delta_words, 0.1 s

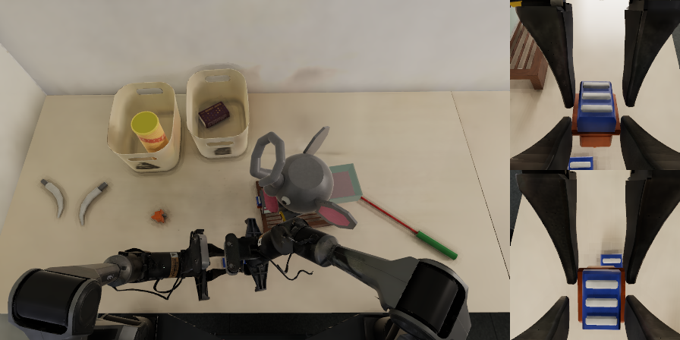R -42 822 138, -47 88 -7, -15 0 99, 37. L -78 828 135, 83 54 14, 16 0 -99, 33. Camera 915, -1 91 42, 100 1 0

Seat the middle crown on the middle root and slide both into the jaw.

R right 19 up 32 near 4 tipaway 0 open 1 L right 1 up 2 near 1 tipright 1 close 7
